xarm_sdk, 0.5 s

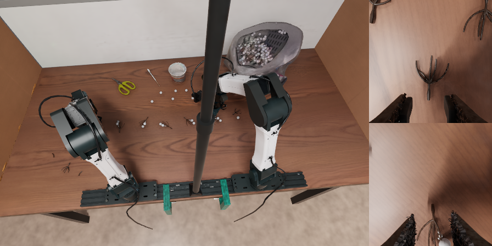R 336 -108 39, 7 10 -99, 79 -61 -1, 27. L 274 440 44, 5 33 -94, 98 -20 -2, 27. Camera -199 43 879, 51 -3 -86, -8 -100 -2
right.set_servo_cartesian([336.3, -108.4, 38.8, -179.7, -7.3, 52.2])
right.set_gripper_position(252)
left.set_servo_cartesian([273.6, 440.1, 43.5, -179.1, -19.6, 78.0])
left.set_gripper_position(257)

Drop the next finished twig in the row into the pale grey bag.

right.set_servo_cartesian([339.5, -104.2, 20.4, -179.9, -7.6, 50.1])
right.set_gripper_position(254)
left.set_servo_cartesian([273.4, 440.1, 43.5, -179.0, -19.7, 78.0])
left.set_gripper_position(250)
